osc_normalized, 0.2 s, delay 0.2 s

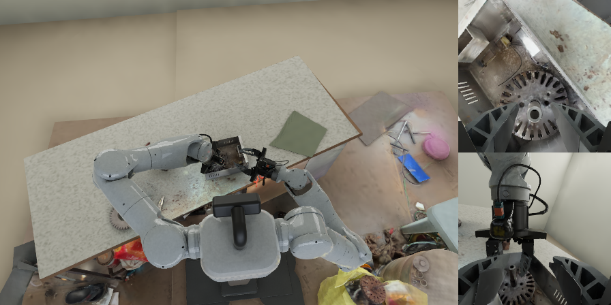R 367 -40 191, 51 86 -9, 83 -47 30, 51. L 412 66 81, 21 -23 -95, -83 48 -30, 37. Camera -155 18 1235, 47 -1 -88, -8 -100 -2

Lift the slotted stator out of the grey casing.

[0.000, 0.000, 0.000, 0.000, 0.000, 0.000, -0.26, 0.000, 0.000, 0.000, -0.002, -0.002, -0.006, 1.00]
